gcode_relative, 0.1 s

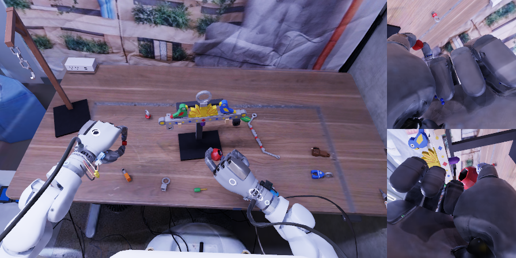R 430 -43 187, 94 21 -29, -7 -68 -73, 36, tips -51 -142 240, -49 -189 241, -19 -135 143, 4 -133 146, 21 -137 140. L 429 251 223, 41 8 -91, 91 6 41, 11, tips -75 156 213, -77 177 215, -35 141 113, -14 141 110, 7 145 107. Camera 30 10 881, 58 4 -81, 6 -100 0

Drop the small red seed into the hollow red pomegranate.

T1 G91 G1 X-2.2 Y4.0 Z1.2 A-2.0 B-1.5 C1.2 S0.0
T2 G91 G1 X-3.5 Y-16.4 Z5.2 A-0.6 B0.7 C-2.9 S0.0
